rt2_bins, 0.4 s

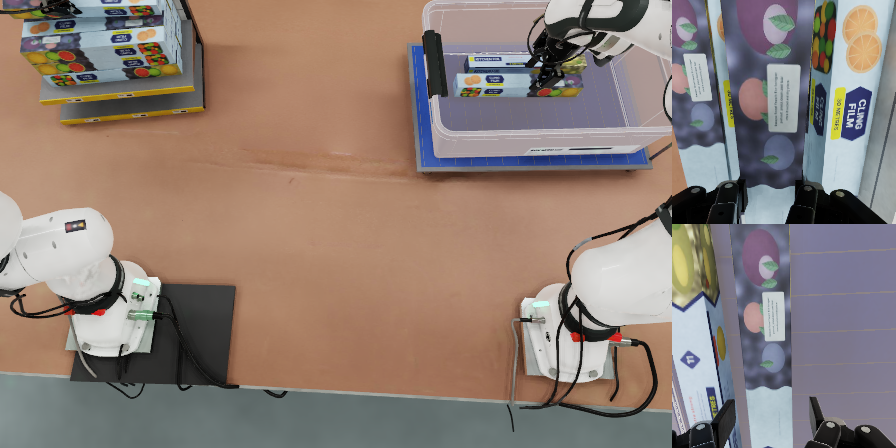R 586 -465 121, -1 19 -98, -100 -6 0, 65. L 597 629 295, 27 -17 -95, 96 15 25, 37. Camera -196 -1 1142, 33 1 -94, 5 -100 0

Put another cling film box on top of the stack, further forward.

0 128 128 127 128 128 128 70 128 128 127 129 129 127 255
